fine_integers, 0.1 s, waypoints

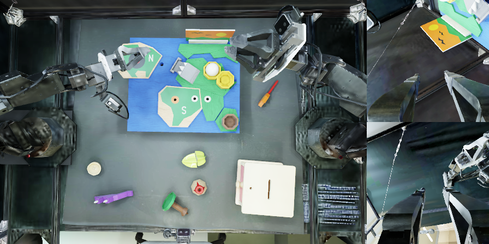R 182 -100 378, 23 96 16, -28 22 -93, 22. L 213 96 250, 36 -88 -31, 20 40 -89, 31. Camera 6 -14 861, 5 2 -100, 0 -100 -2
18161,-9952,37789,-13580,3938,835,2154,21288,9645,25031,-570,22500,-15208,3061

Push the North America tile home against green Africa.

18160,-10012,37725,-13590,3941,834,2140,23348,9197,25493,-2158,22629,-14836,3116
